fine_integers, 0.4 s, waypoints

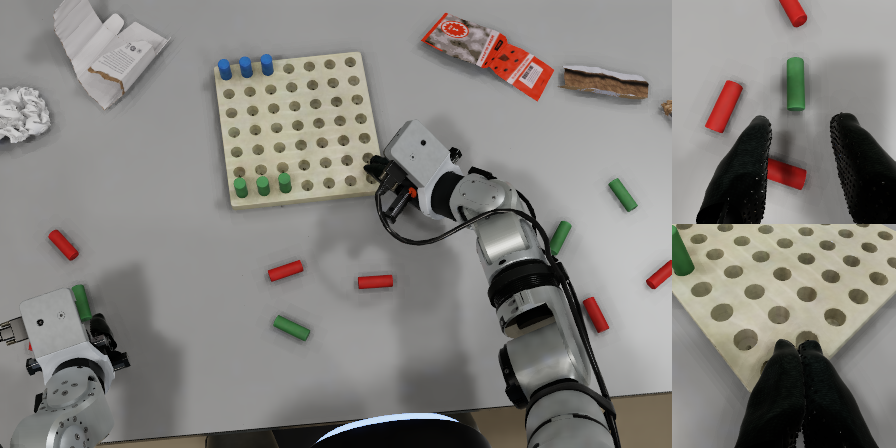R 407 -61 23, 59 64 -49, 74 -67 2, 0. L 247 278 47, 68 17 -72, 23 -97 -1, 30. Camera 7 31 963, 34 -4 -94, -11 -99 0
40733,-6076,2309,-22001,-9887,-13007,0,24704,27779,4690,-28082,-3278,-11382,3012

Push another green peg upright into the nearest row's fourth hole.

40240,-6455,1419,-22266,-9778,-12629,0,24490,27609,4569,-28237,-3237,-11303,3028
